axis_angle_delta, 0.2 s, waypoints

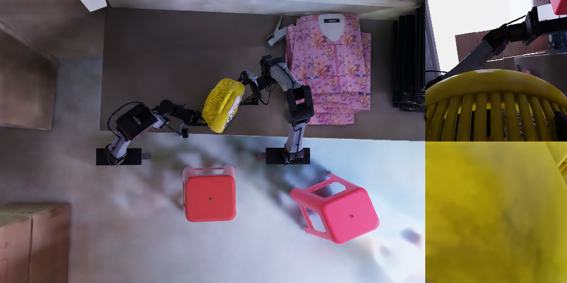R 275 -155 117, -41 87 -28, 85 26 -46, 98. L 147 -7 127, -39 -92 4, 13 -10 -99, 98. Camera 10 5 1487, 4 -3 -100, 0 -100 3

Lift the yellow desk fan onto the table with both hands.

right position: 1.6 -1.0 0.0; rotation: -0.89 0.34 0.30 0.5
left position: -1.1 0.7 0.1; rotation: 0.44 0.56 0.70 0.7; gripper: 9.8
